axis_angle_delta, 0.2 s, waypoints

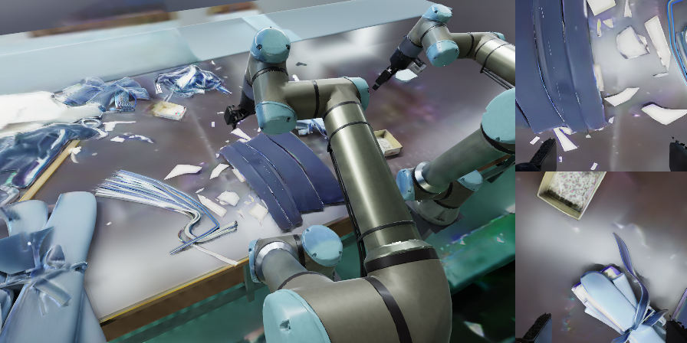R 459 -295 331, 33 8 -94, -33 94 -4, 87. L 366 358 410, 45 0 -89, 1 100 0, 87. Camera -227 612 888, 61 -30 -74, -44 -90 0

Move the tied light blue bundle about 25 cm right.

right position: 5.1 3.5 -4.3; rotation: -0.22 0.30 0.93 12.0
